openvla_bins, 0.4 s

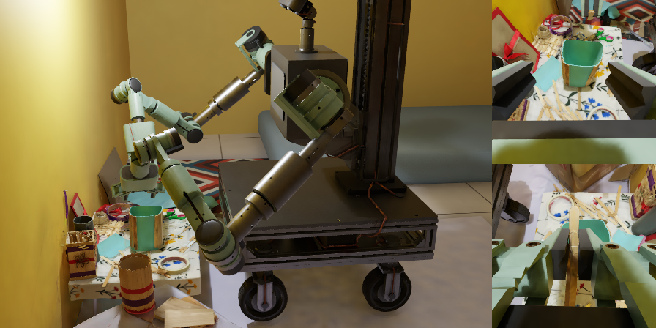R -312 58 1796, 17 95 -27, -98 14 -12, 8. L -310 90 1647, -19 36 91, 97 -8 23, 68. Base. Head 0 58. Camera 876, 0 -94 -34

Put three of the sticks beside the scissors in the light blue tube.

128 135 88 55 92 107 7 128 128 128 128 128 128 237 128 128 128 128 128
